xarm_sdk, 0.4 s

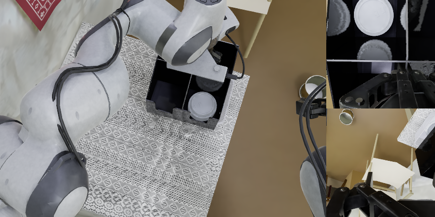R 351 -356 392, 48 0 -88, -3 100 -2, 88. L 533 -106 207, 0 0 -100, 33 94 0, 4. Camera 76 5 1221, 31 -2 -95, -5 -100 0
right.set_servo_cartesian([350.6, -355.6, 392.0, -178.6, 28.6, -177.7])
right.set_gripper_position(850)
left.set_servo_cartesian([533.4, -106.0, 207.2, -179.8, 0.1, 160.7])
left.set_gripper_position(40)

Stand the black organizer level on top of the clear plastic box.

left.set_servo_cartesian([534.4, -107.4, 192.7, -179.8, 0.2, 160.7])
left.set_gripper_position(0)
